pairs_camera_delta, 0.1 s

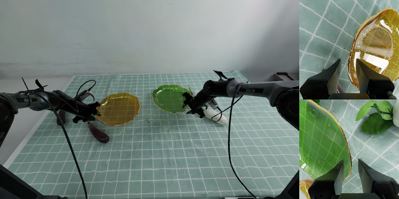R 203 56 638, -21 43 88, 54 80 -27, 30. L -285 89 621, 26 40 88, 80 -60 3, 31. Camera 539, -2 -70 -71

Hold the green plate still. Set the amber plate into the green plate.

R: rotation rx=+0.1 ry=+0.0 rz=+0.0 grip=-30 | L: rotation rx=+0.0 ry=+0.1 rz=+0.1 grip=-31
